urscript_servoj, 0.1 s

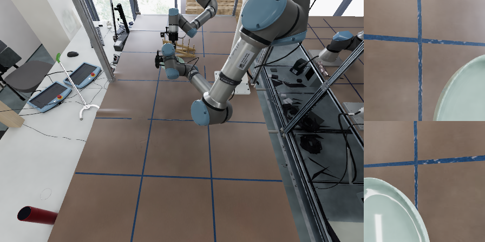R joints 42 -63 96 -55 128 76, 473 -132 155, 1 48 -88, -1 -88 -48, 4. L joints -39 -127 -89 -124 -126 -77, 475 52 154, 0 -47 -88, -1 -88 47, 36. Camera 369 1106 1013, 2 -57 -82, -100 -3 0
servoj([0.7322, -1.1019, 1.6736, -0.9661, 2.2297, 1.3213]) # right
rq_move(245) # right
servoj([-0.6735, -2.2154, -1.5543, -2.1707, -2.1958, -1.3434]) # left
rq_move(151) # left

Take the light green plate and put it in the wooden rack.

rq_move(254) # right
servoj([-0.6994, -2.1927, -1.6114, -2.1424, -2.2244, -1.3414]) # left
rq_move(152) # left
